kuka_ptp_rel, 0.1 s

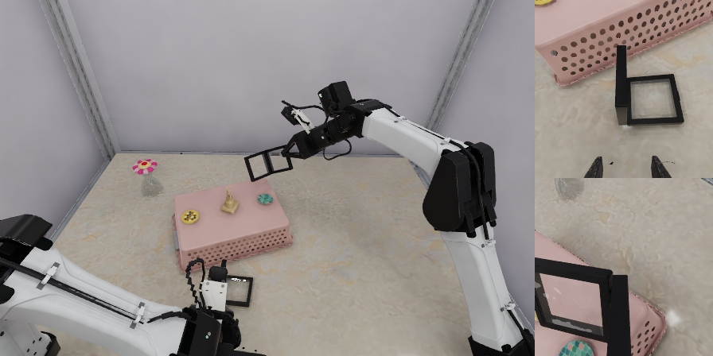R joints 28 132 129 -43 -33 -8, 489 -48 197, 26 74 -62, 80 -53 -30, 9. L joints -94 105 61 -53 -54 -89, 114 106 76, 81 1 -59, -9 -99 -13, 35. Camera -170 11 650, 77 -1 -64, 0 -100 2

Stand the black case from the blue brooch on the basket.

R: PTP_REL {A1 0.67, A2 0.45, A3 -1.17, A4 4.53, A5 -1.62, A6 -0.59}
R: GRIP(0.0)
L: GRIP(33.7)
